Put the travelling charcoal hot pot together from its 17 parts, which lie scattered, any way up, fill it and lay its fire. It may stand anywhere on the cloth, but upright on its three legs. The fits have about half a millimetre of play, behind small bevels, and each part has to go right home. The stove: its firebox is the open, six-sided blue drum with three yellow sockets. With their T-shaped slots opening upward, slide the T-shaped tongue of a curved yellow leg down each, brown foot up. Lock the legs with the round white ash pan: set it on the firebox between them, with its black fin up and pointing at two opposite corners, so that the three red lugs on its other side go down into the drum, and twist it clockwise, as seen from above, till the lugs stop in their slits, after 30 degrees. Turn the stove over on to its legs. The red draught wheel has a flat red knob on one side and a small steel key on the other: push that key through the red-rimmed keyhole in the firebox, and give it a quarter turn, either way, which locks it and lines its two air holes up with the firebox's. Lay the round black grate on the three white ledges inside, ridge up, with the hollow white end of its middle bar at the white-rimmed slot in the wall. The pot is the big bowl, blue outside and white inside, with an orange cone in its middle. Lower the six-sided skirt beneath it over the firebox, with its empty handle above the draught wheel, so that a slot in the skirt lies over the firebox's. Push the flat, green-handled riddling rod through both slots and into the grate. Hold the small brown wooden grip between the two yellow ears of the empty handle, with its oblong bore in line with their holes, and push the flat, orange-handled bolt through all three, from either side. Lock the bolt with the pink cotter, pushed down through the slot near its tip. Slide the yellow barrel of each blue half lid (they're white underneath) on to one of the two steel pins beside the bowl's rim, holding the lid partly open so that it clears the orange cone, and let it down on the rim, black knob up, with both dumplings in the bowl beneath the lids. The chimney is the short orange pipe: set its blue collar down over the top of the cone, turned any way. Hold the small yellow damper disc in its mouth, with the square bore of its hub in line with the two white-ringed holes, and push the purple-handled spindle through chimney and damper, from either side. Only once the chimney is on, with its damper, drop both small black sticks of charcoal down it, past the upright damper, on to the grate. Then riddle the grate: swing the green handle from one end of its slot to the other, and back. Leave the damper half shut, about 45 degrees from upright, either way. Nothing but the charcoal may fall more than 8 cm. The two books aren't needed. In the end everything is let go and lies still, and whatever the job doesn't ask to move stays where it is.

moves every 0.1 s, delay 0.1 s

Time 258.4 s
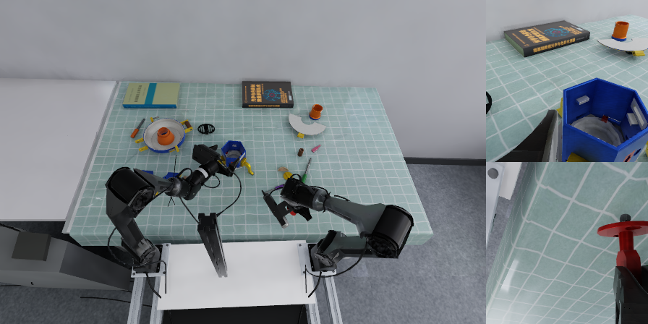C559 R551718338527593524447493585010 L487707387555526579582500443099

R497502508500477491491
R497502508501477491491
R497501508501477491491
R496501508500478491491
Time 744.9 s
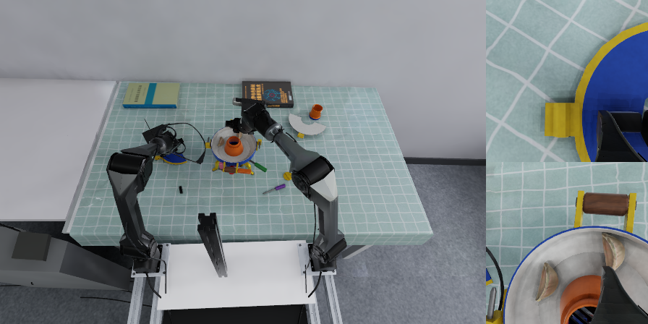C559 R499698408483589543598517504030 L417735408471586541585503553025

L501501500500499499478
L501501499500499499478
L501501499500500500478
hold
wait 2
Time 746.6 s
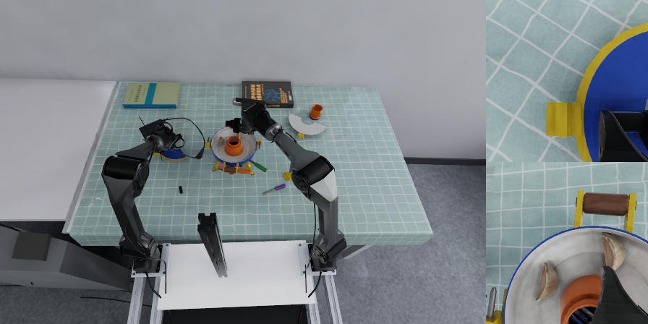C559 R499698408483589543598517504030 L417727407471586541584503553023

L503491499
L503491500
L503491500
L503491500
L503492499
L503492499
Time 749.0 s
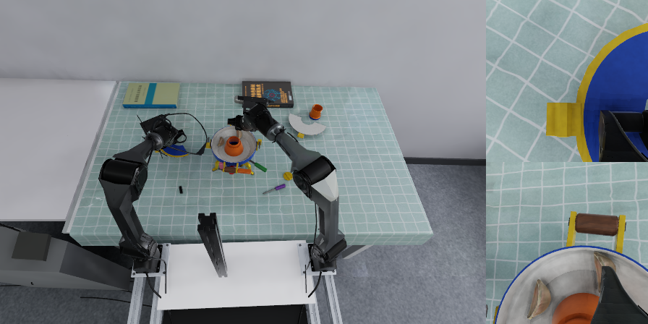C559 R502697413484585551599515506030 L422718408475587543586500550024

R517492526515499499500 L524469494500507495490
R518491527516499499500 L528465494500508494490
R517489527517498498500 L530463493501509493490
R516488525517497498500 L531464491501510493490
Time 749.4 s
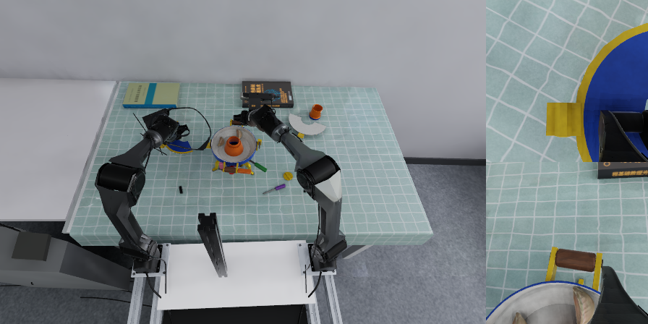C559 R507695421484576563599513509030 L429709406483588544589495545024

R514488522517496499500 L530465490500510493490
R512488519517495499500 L531465488500511493490
R511488517516493499500 L531465486501512493490
R509488515515493499500 L531466486501512493490
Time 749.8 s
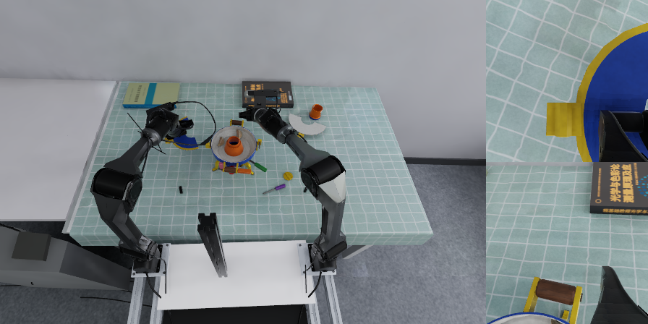C559 R512691427483564575598509515030 L439699404494589546593488535024

R507488511516491499500 L534468487502513492490
R505489508516488498500 L537469488502514491490
R503491505513489499500 L532475491502512492490
R501491501513488499500 L535484499502513492490
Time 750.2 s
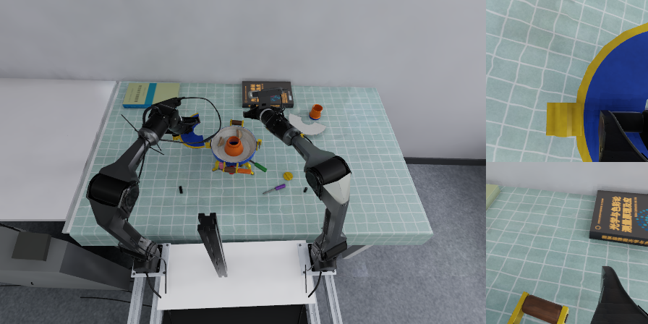C559 R514688431476552582596504526030 L449689400507588547596481522024

R499492497513486499500 L539492506502514492490
R498494496511488499500 L533496507502512494490
R497496493510487499500 L534506513502511494490
R496498490509486499500 L535511519503510494490
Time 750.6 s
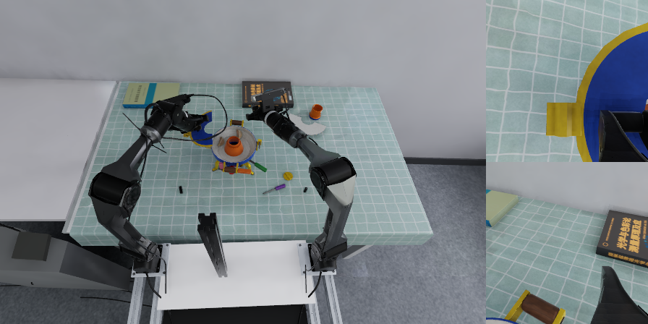C559 R514686430465542584592500538030 L459687401519587546596474509024

R495499488508485499500 L537513523504509494490
R493501481507483500500 L539515523505509493490
R491502475506480501500 L540515522506509492490
R493502479505485501500 L529509516505507494490
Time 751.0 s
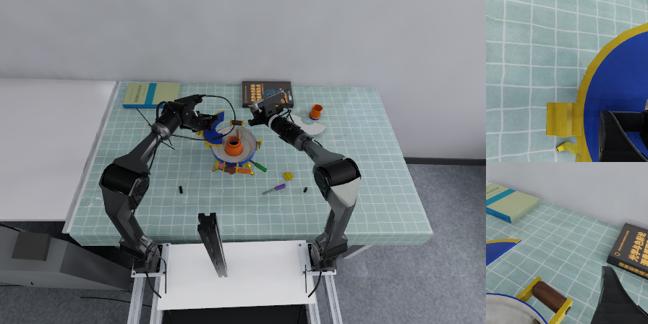C559 R512686426452535580584494553030 L469693407529585545595468499024

R492504474503483502500 L522506509504505495490
R492507467503481502500 L518503504503504496490
R492509460502478502500 L513501498503502497490
R491509458500479503500 L509502494502501498490
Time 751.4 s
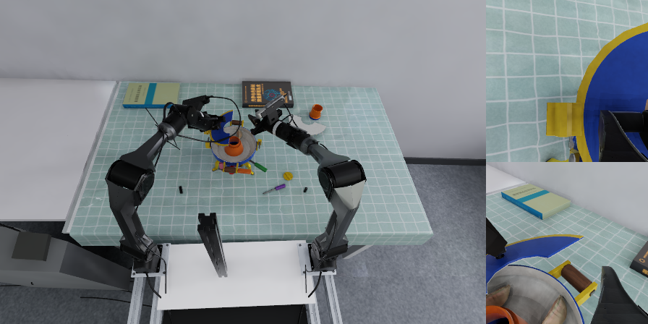C559 R510687417436531571572492568030 L476695410535582546593464493024

R493507465499483503500 L505502493
R495506470499486503500 L503497495
R497505475498489502500 L503496496
R499505478498490502500 L503496497
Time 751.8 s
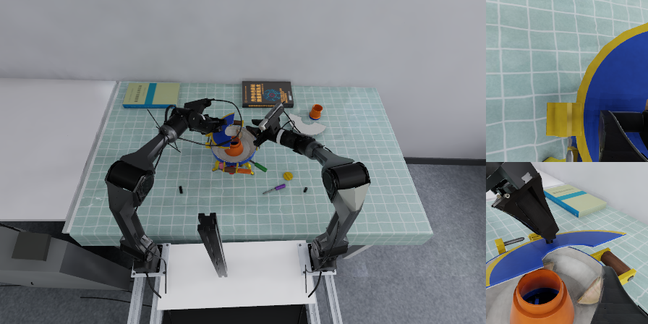C559 R507689406424529558559494581030 L477697408535582546593464492024

R499504481498492502500 L503496497
R500504484498493502500 L503496497
R500503487498495502500 L503496497
R500503489498496501500 L503496498
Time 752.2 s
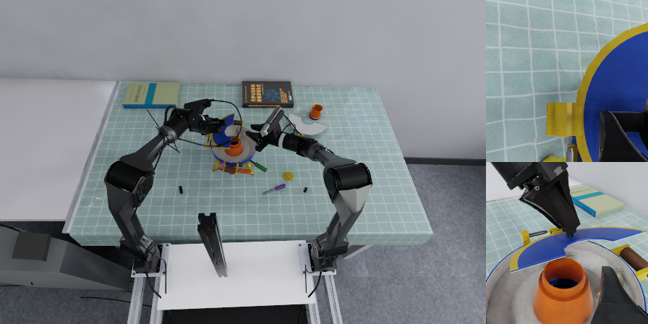C559 R506689401419528551552495585030 L476697407535582546593464492024

R500503489498496501500 L503496498
R500504488498496501500 L503496499
R501504489498496502500 L503496499
R501503492498497501500 L503496499
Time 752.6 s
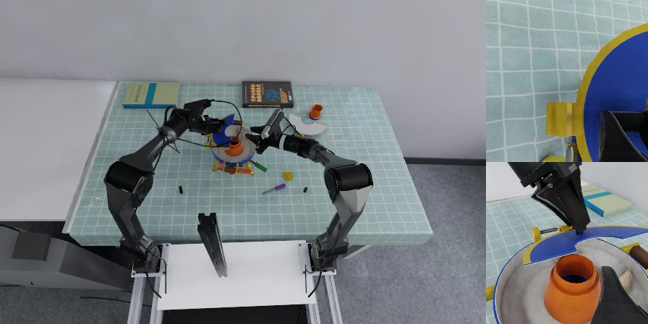C559 R506690398417528548548496587030 L476697407535582546593464492024

R501502495 L503496499
R501502496 L503496499
R501501497 L503496499
R501501497 L503496499
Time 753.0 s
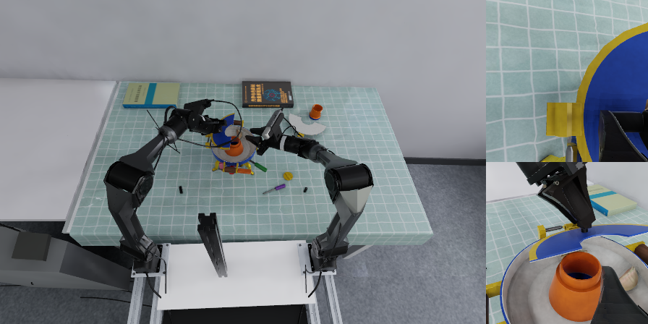C559 R506690397416529546547496588030 L477697407535581546593464492024

R501502497 L502497500
R501502498 L501497500
R501502498 L500498500
R501502498 L500498500
R501502497 L500498501
R501502497 L501498501
R501502498 L501498501
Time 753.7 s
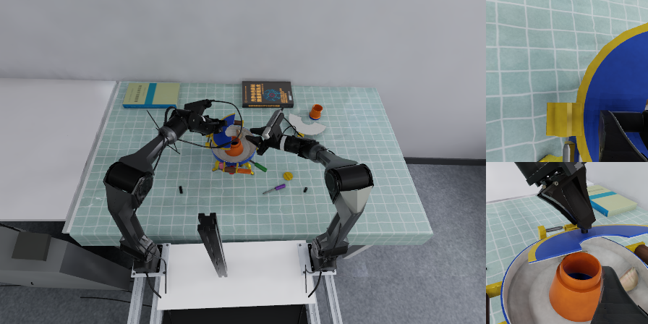C559 R506690397416528546547496588030 L477697407536581546593464492024

R501501498 L501498501
R501501498 L501498501
R501501498 L500498501
R501502498 L500498501
R501501498
L499498500
L499498499
L499498499
L499498498
